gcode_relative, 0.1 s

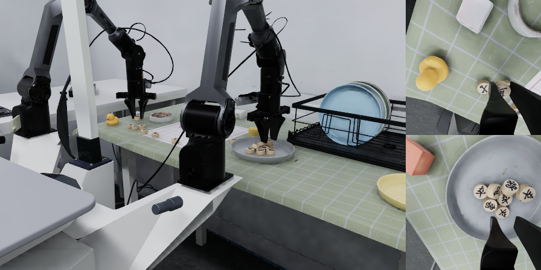R 337 -282 57, 1 -1 -100, 93 -37 1, 32. L 344 234 46, 2 -1 -100, 39 -92 2, 23. Camera -567 -676 372, 79 54 -30, 57 -82 0

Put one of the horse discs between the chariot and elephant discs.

T1 G91 G1 X2.7 Y-1.9 Z-0.8 A-0.1 B0.1 C3.8 S30.7
T2 G91 G1 X-3.0 Y-7.6 Z1.9 A-0.2 B0.0 C3.6 S16.1
